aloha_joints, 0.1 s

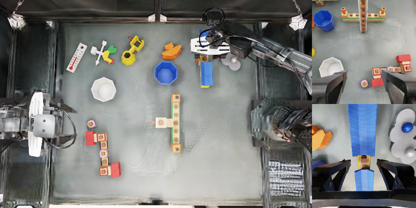R joints -43 12 17 0 59 47, 252 -186 73, 0 0 -100, 0 -100 0, 55. L joints -5 -48 39 4 63 -6, -6 236 270, 0 -58 -81, -100 0 0, 55. Camera -8 10 864, 10 -1 -100, 1 -100 1
[-0.087, -0.840, 0.680, 0.072, 1.105, -0.112, 0.91, -0.746, 0.203, 0.300, 0.005, 1.038, 0.825, 0.91]

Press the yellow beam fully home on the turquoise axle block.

[-0.087, -0.840, 0.680, 0.072, 1.105, -0.112, 0.90, -0.749, 0.245, 0.326, 0.006, 0.969, 0.804, 0.91]
